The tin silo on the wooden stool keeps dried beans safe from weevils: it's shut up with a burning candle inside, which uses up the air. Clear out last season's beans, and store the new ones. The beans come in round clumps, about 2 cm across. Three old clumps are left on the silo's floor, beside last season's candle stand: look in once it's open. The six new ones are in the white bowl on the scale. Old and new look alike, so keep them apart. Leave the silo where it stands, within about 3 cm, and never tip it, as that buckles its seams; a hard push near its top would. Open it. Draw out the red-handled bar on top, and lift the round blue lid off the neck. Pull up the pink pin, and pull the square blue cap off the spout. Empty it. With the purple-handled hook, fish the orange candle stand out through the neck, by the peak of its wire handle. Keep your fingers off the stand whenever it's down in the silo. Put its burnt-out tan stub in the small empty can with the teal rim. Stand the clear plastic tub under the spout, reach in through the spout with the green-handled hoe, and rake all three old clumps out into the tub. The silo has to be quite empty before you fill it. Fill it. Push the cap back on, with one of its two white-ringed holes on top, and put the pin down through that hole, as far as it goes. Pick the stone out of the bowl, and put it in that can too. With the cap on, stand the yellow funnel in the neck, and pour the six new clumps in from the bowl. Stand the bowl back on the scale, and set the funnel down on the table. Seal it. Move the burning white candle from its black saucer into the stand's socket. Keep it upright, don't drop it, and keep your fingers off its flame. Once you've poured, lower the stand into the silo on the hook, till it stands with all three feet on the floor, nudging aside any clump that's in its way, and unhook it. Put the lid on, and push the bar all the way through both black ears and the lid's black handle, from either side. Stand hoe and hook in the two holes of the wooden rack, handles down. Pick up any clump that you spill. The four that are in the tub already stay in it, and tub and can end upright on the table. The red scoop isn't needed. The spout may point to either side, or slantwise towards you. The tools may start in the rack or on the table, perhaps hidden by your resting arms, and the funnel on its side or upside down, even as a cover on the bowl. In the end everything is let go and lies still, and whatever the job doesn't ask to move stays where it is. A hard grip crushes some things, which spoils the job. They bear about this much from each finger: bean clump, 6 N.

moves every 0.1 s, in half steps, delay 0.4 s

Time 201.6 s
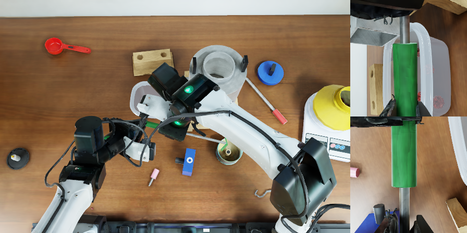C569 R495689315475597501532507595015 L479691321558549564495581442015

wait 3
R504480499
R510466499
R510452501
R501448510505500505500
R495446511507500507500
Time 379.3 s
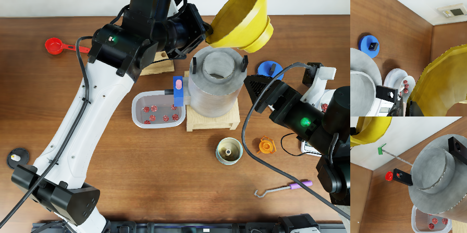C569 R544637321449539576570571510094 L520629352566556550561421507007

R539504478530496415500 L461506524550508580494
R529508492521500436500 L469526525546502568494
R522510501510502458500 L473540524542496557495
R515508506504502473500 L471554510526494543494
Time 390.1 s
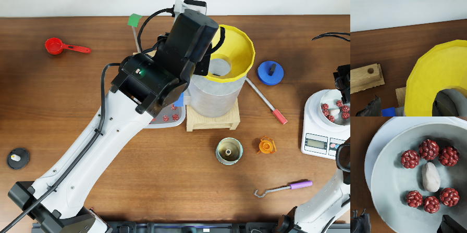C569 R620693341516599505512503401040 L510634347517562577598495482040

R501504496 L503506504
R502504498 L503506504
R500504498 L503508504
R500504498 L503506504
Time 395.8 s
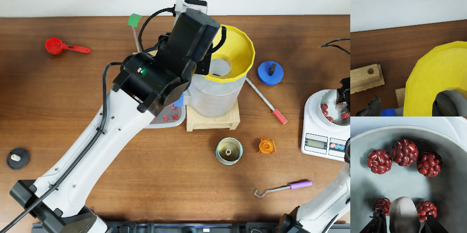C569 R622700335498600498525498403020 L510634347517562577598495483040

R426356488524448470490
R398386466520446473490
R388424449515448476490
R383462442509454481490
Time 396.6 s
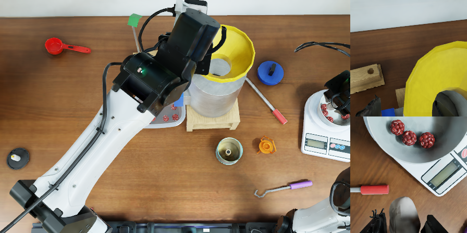C569 R600679326509599508558501419020 L510634347517562577598495483040

R393520454514482488490
R395530458514486488490
R398536462515490490490
R401546468515494492490
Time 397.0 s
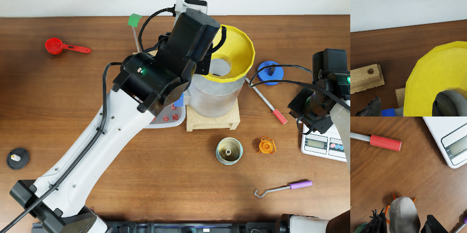C569 R578682318512598516576501435020 L510634347517562577598495483040

R405550471513498492490
R414556476511502494490
R421566481507504493490
R446566487505506493490
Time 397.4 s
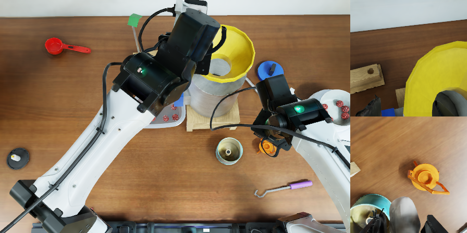C569 R558691311514597521585499448020 L510634347517562577598495483040

R467560493505508495490
R488550500506508497490
R496548501506506497490
R502548500506504497490
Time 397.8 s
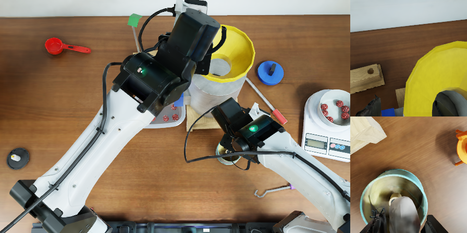C569 R543702307514596523588498452020 L510634347517562577598495483040

R504550497505504495490
R504530497503502495490
R504512497503502495490
R500498502506502497490
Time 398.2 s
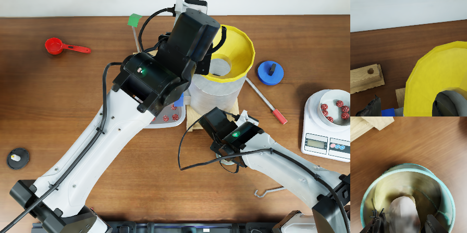C569 R541712307514596524587499450020 L510634347517562577598495483040

R499496504508502497490
R499496504508502497490
R499496504506502497490
R501496504506502499490
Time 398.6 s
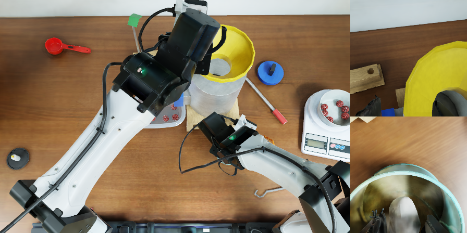C569 R541716307516596522586497450020 L510634347517562577598495483040

R501496504506502499490
R499494504506502499490
R501494504506502499490
R501494504506502499490
R499494504506502499490
R499494504506502499490
R499494504506502499490
R501494504506502499490
R499494504506502499490
R499494504506500499490
R499494504506500499490
R501494504506500499490
R501494504506500499490
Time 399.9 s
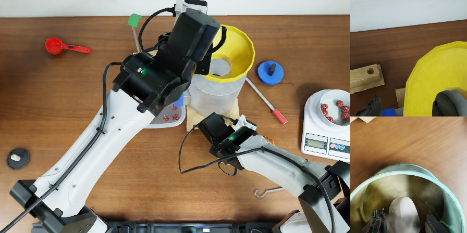C569 R541716306516596522586497449020 L510634347517562577598495483040

R501494504506500497490
R501494504506500497490
R499494504
R499494504
R499494504
R499494504506500499514
R499494504506500499513
R499494504506500499510
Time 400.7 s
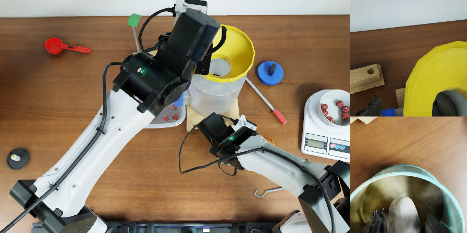C569 R542716307516596523586497449020 L510634347517562577598495483040

R498494502
R498494502
R500496502
R501496504
R500494502
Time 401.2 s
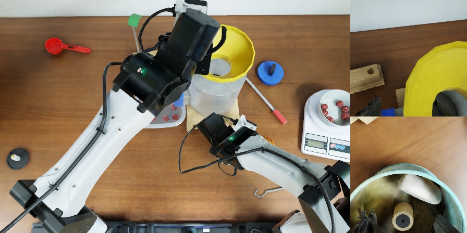C569 R541716307517596523586498449032 L510634347517562577598495483040

R497468508511502505500
R494440513521502509500
R491414519530502514500
R491402519532500516500
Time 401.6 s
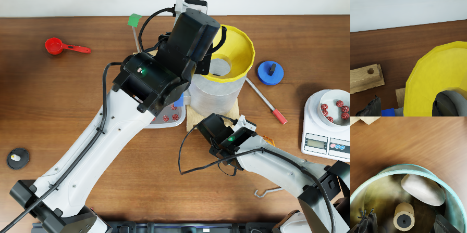C569 R541716307517596524586498449032 L510634347517562577598495483040

R494408517530502514500
R492412517528502512500
R494436515521502509500
R494456515515500506500
R494468513510500503500
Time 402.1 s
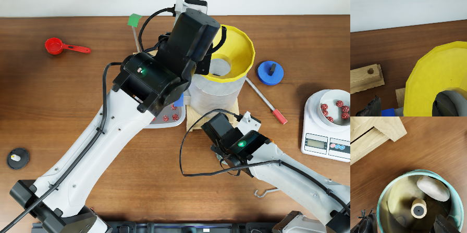C569 R540703309509592538586512450032 L510634347517562577598495483040

R491472511508500503500
R533470518514520496500
R572470522519540489500
R611468527526560482500
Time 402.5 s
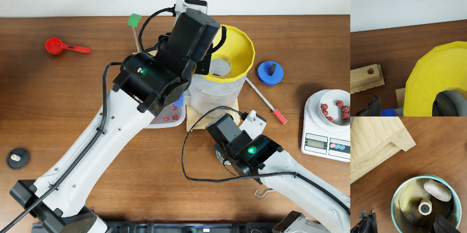C569 R540699310507590543585517450032 L510634347517562577598495483040

R637468527529572476500
R655472523528576472500
R660472518530578470500
R662472516528576470500
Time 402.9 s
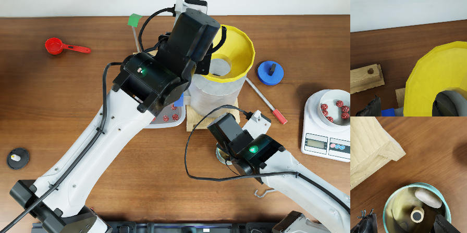C569 R547697312517588545579515440032 L510634347517562577598495483040

R659476512526576468500
R659486512524570468500
R656490515524566468500
R653498511518558469500
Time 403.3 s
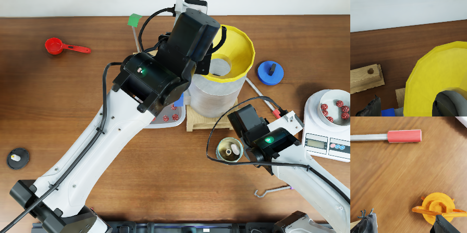C569 R571694315546578543551516416032 L510634347517562577598495483040

R650508507512552472500
R630514504507540477500
R611518499499530480500
R566512493494516487500
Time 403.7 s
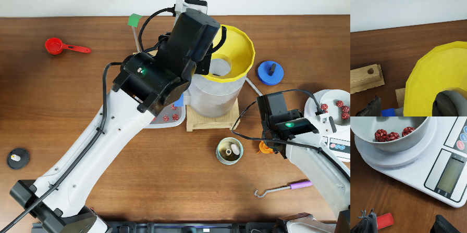C569 R596694319570565530519523405032 L510634347517562577598495483040

R533504489491508491500
R513496492493502493500
R511494494495502495500
R509494495495502495500
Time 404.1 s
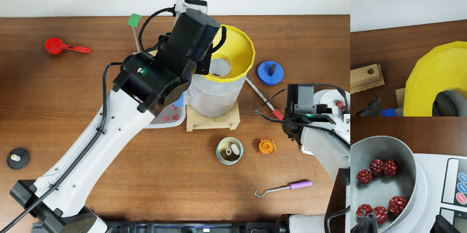C569 R614698321579558518502528404032 L510634347517562577598495483040

R509496495497502494500
R509496495497502494500
R509496495497502494500
R509496495495502497500
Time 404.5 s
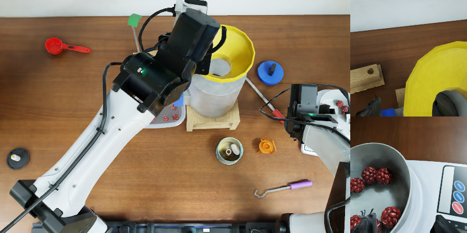C569 R614698321580558518502527404032 L510634347517562577598495483040

R509496495
R509496495
R509496495
R509496495
R508496497
R504496499
R502496502
R502496502
R503496504
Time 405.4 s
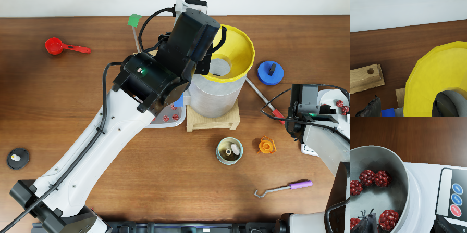C569 R615698320580557516501526403032 L510634347517562577598495483040

R503496504
R503496504
R503494504
R503494504
R501494504
R501494504
R501496504
R515506508
R530516510
R538524509
R531530502
R522532499492494503500
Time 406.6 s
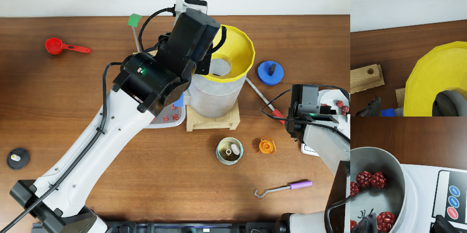C569 R616698320581557516501525403032 L510634347517562577598495483040

R510526499494494503500
R506522499495494505500
R504522499497494505500
R508522501499496504500
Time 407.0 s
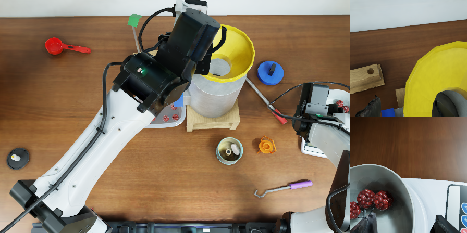C569 R623700322583554515500528404032 L510634347517562577598495483040

R508524501497496505500
R508524501497496506500
R506522501499496506500
R500518502501496506500
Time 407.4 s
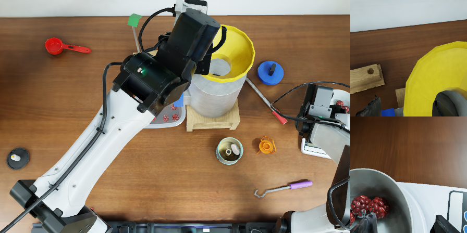C569 R625702322583554516501527404032 L510634347517562577598495483040

R496516501499496504500
R494514499499496504500
R494512501
R494510501
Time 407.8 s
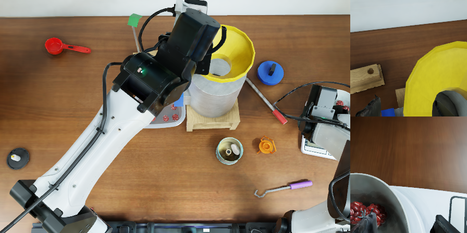C569 R627703323583554515500526403032 L510634347517562577598495483040

R494510501
R494510501
R494510501
R494510501
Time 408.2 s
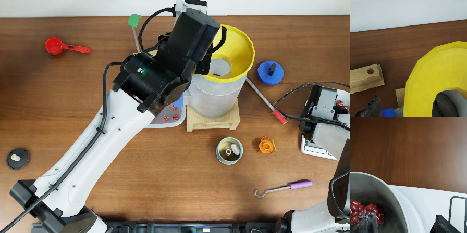C569 R627704323582555515501525403032 L510634347517562577598495483040

R494510501
R496508501
R496508499
R496508499
R496506499
R496508499
R496508499
